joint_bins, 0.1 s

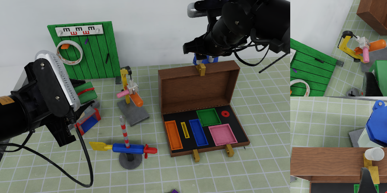R joints 29 108 -102 -17 56 26, 464 -114 243, 57 8 -82, 14 -99 0, 38. L joints -12 56 -45 -39 30 89, 288 167 294, 72 -47 -52, -69 -37 -62, 34. Camera 18 34 588, 66 3 -75, -1 -100 -5

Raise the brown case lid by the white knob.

127 127 129 128 127 128 98 128 128 128 128 128 128 0
